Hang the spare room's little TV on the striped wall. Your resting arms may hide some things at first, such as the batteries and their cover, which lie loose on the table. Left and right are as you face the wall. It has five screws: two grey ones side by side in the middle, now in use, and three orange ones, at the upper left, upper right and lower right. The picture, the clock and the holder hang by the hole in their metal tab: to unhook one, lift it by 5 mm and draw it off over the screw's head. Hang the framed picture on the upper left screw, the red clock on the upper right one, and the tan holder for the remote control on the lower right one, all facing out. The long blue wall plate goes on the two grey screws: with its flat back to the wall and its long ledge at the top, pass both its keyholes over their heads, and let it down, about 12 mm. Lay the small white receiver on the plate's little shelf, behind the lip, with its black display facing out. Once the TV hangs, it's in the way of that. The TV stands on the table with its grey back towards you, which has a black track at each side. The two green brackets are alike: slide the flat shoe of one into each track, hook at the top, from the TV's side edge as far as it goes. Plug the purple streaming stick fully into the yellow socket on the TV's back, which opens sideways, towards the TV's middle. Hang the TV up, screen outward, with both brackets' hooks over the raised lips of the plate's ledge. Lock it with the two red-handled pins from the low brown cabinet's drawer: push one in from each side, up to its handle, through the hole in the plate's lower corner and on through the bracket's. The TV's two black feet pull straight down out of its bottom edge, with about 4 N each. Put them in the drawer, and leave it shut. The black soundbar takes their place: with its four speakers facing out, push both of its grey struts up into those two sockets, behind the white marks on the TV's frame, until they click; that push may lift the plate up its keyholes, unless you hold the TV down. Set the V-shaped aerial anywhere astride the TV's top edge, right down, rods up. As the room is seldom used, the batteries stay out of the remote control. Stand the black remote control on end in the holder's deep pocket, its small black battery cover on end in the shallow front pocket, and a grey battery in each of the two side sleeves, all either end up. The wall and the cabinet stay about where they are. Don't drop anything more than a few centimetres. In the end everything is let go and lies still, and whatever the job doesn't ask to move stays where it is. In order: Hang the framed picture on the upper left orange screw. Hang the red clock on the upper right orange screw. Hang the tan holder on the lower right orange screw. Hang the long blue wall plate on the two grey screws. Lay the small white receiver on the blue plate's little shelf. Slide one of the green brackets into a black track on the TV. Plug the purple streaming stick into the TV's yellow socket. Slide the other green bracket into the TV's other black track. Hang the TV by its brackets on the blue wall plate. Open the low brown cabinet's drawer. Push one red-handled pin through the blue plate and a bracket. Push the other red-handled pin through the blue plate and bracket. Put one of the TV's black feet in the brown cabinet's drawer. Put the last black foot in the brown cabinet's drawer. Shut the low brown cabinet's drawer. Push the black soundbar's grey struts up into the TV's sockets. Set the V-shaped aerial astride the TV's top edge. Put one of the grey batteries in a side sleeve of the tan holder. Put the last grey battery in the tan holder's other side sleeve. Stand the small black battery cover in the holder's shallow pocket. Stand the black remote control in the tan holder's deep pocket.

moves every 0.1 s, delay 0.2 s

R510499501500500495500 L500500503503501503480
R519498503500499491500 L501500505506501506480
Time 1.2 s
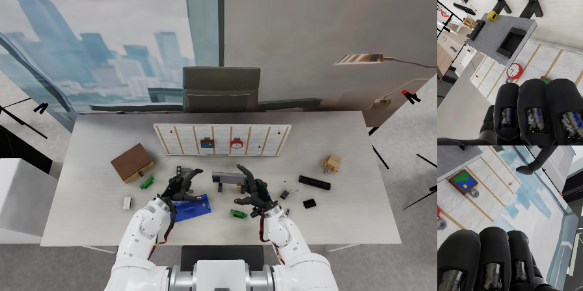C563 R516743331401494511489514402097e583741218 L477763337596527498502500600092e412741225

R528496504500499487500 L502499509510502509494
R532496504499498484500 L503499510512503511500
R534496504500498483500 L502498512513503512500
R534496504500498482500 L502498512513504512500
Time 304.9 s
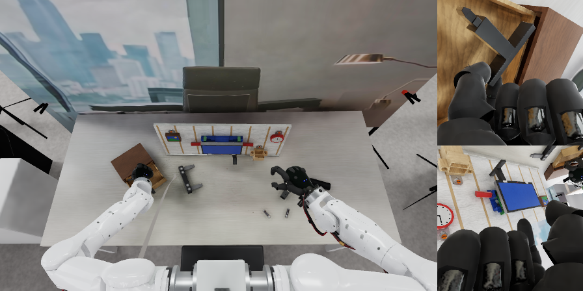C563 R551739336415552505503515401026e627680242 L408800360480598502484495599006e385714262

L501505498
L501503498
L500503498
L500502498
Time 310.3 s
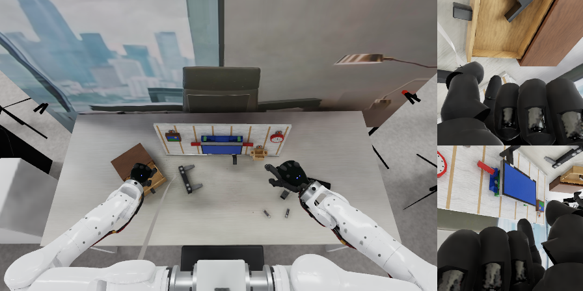C563 R546729337433573513522536410026e627679239 L423776352523597508492494599015e376694251

R492486500510495489500 L518478490502504485500
R493487501508497492500 L512483492502503490500
R493488501507497492500 L512484491501503491500
R492486500510496488500 L518477490501504486500
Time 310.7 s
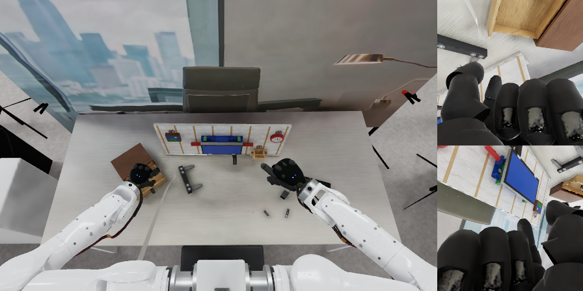C563 R543724337443580519532543416026e626678238 L429767349540591509495492600015e374686249

R493487500508496492500 L512483492501503490500
R493488501507496492500 L512484492501503490500
R492488501509496489500 L518478489501504486500
R492489500508497492500 L513485491501503490500
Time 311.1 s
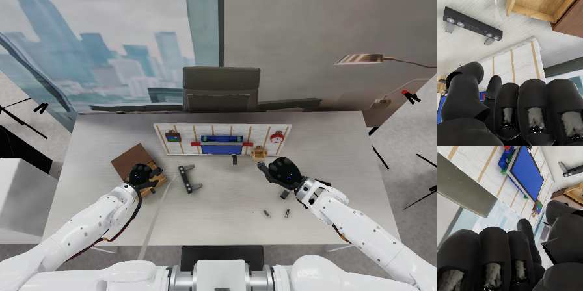C563 R541720337453584526542547423026e626678238 L435759346555583509498491600015e374680247

R492493501508496492500 L513485491501502490500
R491495503510495489500 L518479489501503486500
R491495502507496492500 L513485491501503490500
R491498503507496492500 L513485491501503490500
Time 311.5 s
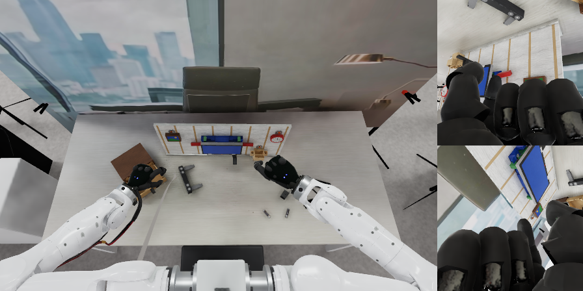C563 R538716338466587536555550433026e627679240 L443749342572569508501488599015e374676247

R490501505511495488500 L518479489501504486500
R488506507512494487500 L517480489501504487500
R487510508511494487500 L513485491501503490500
R489517510510495487500 L507493495500501494500
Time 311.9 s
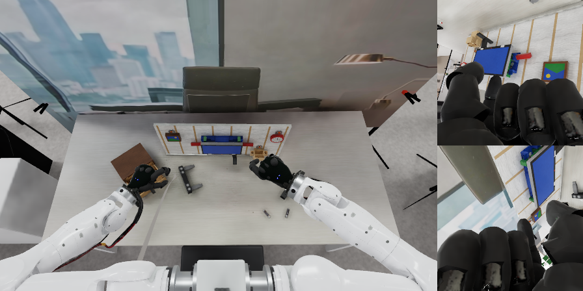C563 R535716340477585547567549444026e627681246 L449741339583556506503485599015e374675246

R488521511511495487500 L502500498
R488527513511495487500 L500502498
R488532514510494487500 L500501499
R489535514508495488500
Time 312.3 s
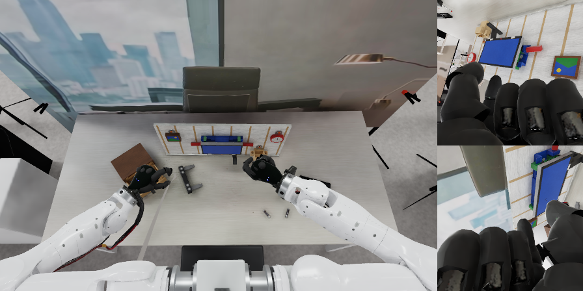C563 R531723346490579561580542458026e626684255 L451739338585552506503484599015e374674246

R489536514508496490500
R491529510506496492500
R491530509505496492500e493519517
R492532513507496490500e491522518
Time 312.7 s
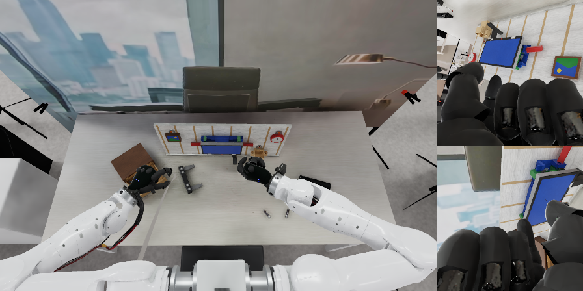C563 R528736352498571571589534469026e624690265 L451739337585552505503484599015e374674246

R492533510505497492500
R491532510506497492500
R491533512508496491500
R492530510506496492500
